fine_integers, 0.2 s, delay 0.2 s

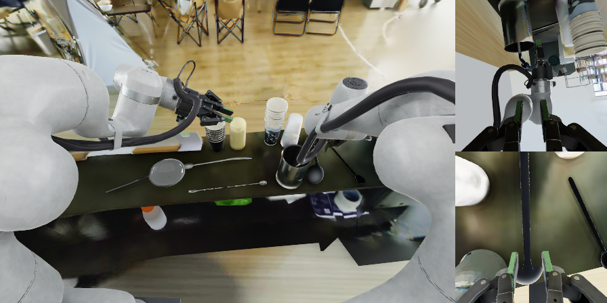R 605 -347 114, 10 -3 -99, -11 -99 2, 36. L 562 25 330, 0 -89 -45, 99 -5 11, 26. Camera -5 -6 868, 61 4 -79, 4 -100 -2
60467,-34656,11406,31092,-1694,1602,3578,56179,2550,32971,16173,14289,-8784,2635

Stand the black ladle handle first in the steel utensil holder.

60706,-34036,11505,31241,-1958,1632,3573,54168,6571,34788,16349,14634,-9121,2561
